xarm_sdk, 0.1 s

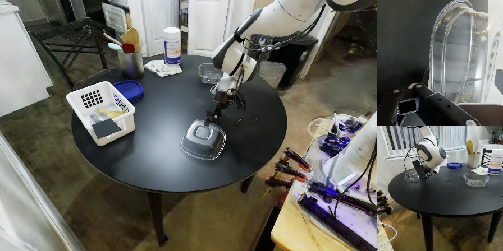R 511 138 41, -10 83 -54, -7 54 84, 84. Camera 212 675 639, 43 -58 -69, -79 -61 2
arm.set_servo_cartesian([511.2, 138.2, 41.5, 123.0, 0.3, -172.8])
arm.set_gripper_position(817)

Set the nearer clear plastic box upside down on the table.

arm.set_servo_cartesian([506.3, 124.0, 44.6, 125.1, 0.0, -172.3])
arm.set_gripper_position(812)
